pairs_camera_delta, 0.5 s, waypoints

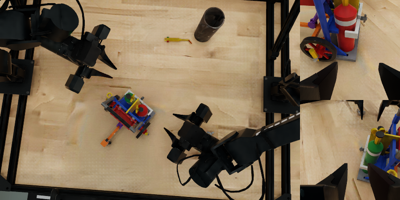R -110 -79 596, 73 40 55, -41 90 -11, 24. L 68 72 667, -70 -40 59, 55 -83 9, 48. Camera 756, 0 -12 -99

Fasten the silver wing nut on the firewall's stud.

R: position x=+0 y=+0 z=+0 grip=-1 | L: position x=+159 y=+38 z=+21 rotation rx=-3.7 ry=+6.1 rz=-34.2 grip=+1
